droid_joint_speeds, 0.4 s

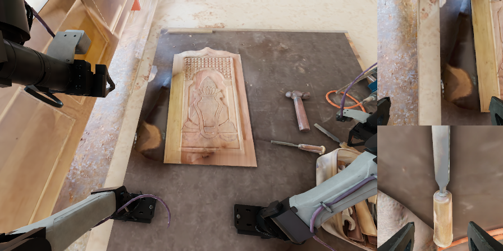R joints -45 140 122 -81 13 -85, 283 -564 59, -27 -6 -96, 64 -76 -13, 48. L joints 12 75 91 -78 6 12, 282 274 308, 48 0 -88, -1 -100 -1, 90. Camera 60 0 601, 40 7 -91, 9 -100 -4

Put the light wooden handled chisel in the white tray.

[-0.01, 0.01, 0.03, -0.02, -0.01, 0.00, 0.45, 0.00, 0.00, 0.00, 0.00, 0.00, 0.00, 0.00]
